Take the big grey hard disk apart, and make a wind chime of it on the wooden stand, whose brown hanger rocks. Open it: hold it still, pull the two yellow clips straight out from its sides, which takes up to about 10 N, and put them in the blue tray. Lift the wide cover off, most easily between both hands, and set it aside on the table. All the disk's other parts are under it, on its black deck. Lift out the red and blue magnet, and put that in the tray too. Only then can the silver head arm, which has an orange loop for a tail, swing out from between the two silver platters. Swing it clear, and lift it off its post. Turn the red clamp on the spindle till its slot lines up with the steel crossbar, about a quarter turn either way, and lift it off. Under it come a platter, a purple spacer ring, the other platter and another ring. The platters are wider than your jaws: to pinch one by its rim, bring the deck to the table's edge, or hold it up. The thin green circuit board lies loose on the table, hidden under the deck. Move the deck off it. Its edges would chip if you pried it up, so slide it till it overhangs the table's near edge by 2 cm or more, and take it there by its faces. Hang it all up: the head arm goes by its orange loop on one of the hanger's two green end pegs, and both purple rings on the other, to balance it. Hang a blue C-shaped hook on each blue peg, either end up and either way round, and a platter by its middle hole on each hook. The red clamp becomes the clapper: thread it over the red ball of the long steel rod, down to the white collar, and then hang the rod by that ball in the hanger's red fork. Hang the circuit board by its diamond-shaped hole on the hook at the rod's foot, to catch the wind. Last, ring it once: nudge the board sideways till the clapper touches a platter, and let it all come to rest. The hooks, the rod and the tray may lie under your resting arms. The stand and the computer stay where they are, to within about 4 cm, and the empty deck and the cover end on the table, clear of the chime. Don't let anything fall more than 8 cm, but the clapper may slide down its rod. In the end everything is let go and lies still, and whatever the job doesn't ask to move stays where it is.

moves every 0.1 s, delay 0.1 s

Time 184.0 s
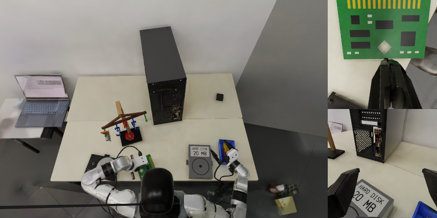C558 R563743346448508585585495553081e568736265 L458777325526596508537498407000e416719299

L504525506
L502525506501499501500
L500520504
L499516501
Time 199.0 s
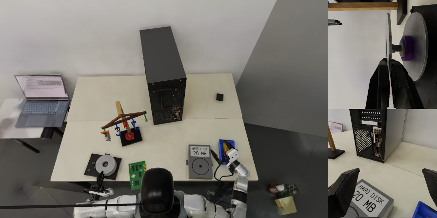C558 R563743346448508585585495553081e568736265 L409772321516498599500600502003e409726270

hold
L504489500502500497498
L508478500503500493498
L516474500505501487498
L522476501507501481498
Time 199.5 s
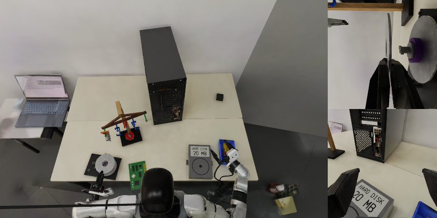C558 R563743346448508585585495553081e568736265 L411766321517494598506600505003e409723270

L525479501508501478498
L525478502508502478498
L524479504508502478498e500500493
L523478505508502478498e501501491
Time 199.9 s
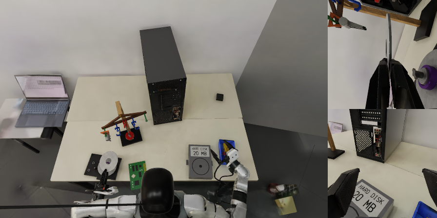C558 R563743346448508585585495553081e568736265 L419759321514482597531594513003e409721270

L524477507508502478498
L525475509509503478498
L523478508508503478498
L520479508508502477498
